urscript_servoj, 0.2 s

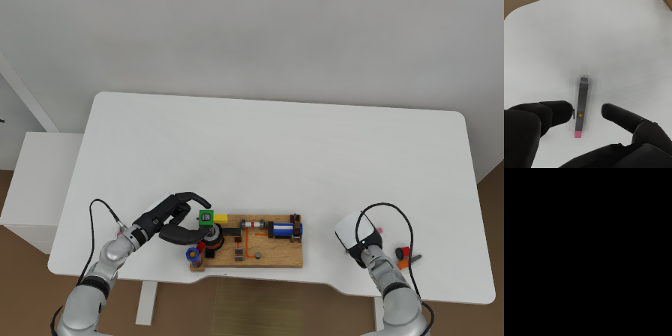R joints -55 -71 111 21 -14 -4 -27, 351 -293 61, 18 -18 -97, 79 62 4, 29, tips -11 90 191, -12 135 195, -17 98 120, -37 101 116, -58 103 121. L joints -59 70 -98 23 -75 -27 -21, 375 82 191, 0 -96 -27, 100 2 -4, 50, tips -6 71 201, -4 136 206, 5 92 124, 26 97 121, 46 101 126. Camera -3 -30 1193, 45 0 -89, 0 -100 0
servoj([-0.9570, -1.2424, 1.9318, 0.3651, -0.2385, -0.0629, -0.4691]) # right
rq_move(179) # right
set_thumb([-0.011, 0.090, 0.191]) # right
set_index([-0.012, 0.135, 0.195]) # right
set_middle([-0.017, 0.098, 0.120]) # right
set_ring([-0.037, 0.101, 0.116]) # right
set_little([-0.058, 0.103, 0.121]) # right
servoj([-1.0298, 1.2256, -1.7187, 0.4089, -1.3034, -0.4794, -0.3662]) # left
rq_move(131) # left
set_thumb([-0.006, 0.071, 0.201]) # left
set_index([-0.004, 0.136, 0.206]) # left
set_middle([0.005, 0.092, 0.124]) # left
set_ring([0.026, 0.097, 0.121]) # left
set_little([0.046, 0.101, 0.126]) # left

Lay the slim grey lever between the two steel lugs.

servoj([-0.9206, -1.2062, 1.9323, 0.4354, -0.2198, -0.0754, -0.4864]) # right
rq_move(113) # left
set_thumb([-0.006, 0.072, 0.201]) # left
set_index([-0.004, 0.135, 0.206]) # left
